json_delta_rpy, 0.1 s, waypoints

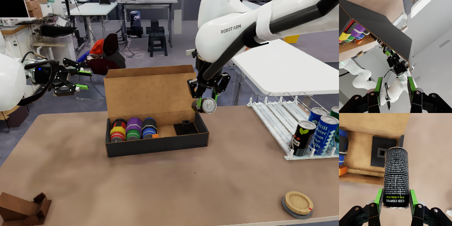R 558 -131 177, 18 -2 -98, 21 -98 6, 52. L 656 281 225, -7 -98 -16, 75 -16 65, 45. Camera -149 53 564, 85 -7 -52, -8 -100 0

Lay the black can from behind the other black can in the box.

{"right": {"position": {"x": 2.9, "y": 31.1, "z": -8.6}, "rotation": {"roll": 1.7, "pitch": -5.9, "yaw": -1.6}, "grip": 0.14}, "left": {"position": {"x": 8.7, "y": -1.6, "z": -0.1}, "rotation": {"roll": -5.0, "pitch": 3.9, "yaw": 1.8}}}
